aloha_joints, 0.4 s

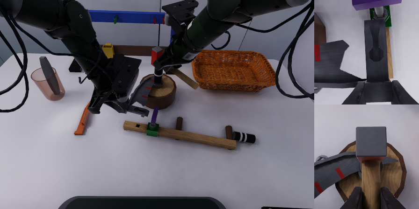R joints 31 102 -66 13 26 -23, 370 -59 159, 40 36 -84, 68 -73 1, 16. L joints -28 107 -65 -23 47 89, 277 62 94, -6 -33 -94, -97 24 -2, 24. Camera -19 -18 439, 65 -3 -76, 0 -100 3
[-0.493, 1.867, -1.135, -0.408, 0.822, 1.556, 0.24, 0.541, 1.783, -1.149, 0.231, 0.461, -0.397, 0.16]

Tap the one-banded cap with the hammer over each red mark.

[-0.493, 1.867, -1.135, -0.408, 0.822, 1.556, 0.00, 0.541, 1.755, -1.206, 0.175, 0.596, -0.334, 0.00]
